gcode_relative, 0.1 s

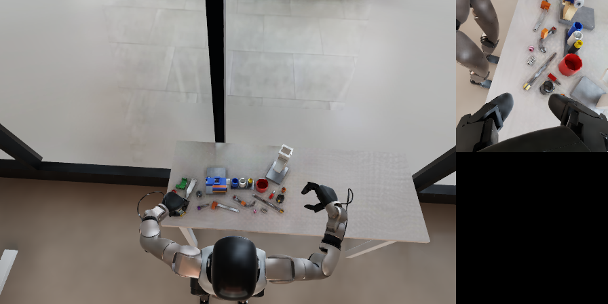R 289 -282 190, 0 64 -77, 97 19 16, 42, tips -13 58 129, -14 108 127, -47 42 59. L 256 247 19, -11 -15 -98, 74 -68 2, 17, tips 5 72 123, 6 95 129, 45 42 56. Camera -99 14 1254, 48 3 -88, 6 -100 1

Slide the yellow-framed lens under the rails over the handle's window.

T1 G91 G1 X0.0 Y0.0 Z0.0 A0.0 B0.0 C0.0 S39.0
T2 G91 G1 X0.0 Y-1.3 Z1.8 A-0.1 B0.3 C0.4 S1.5
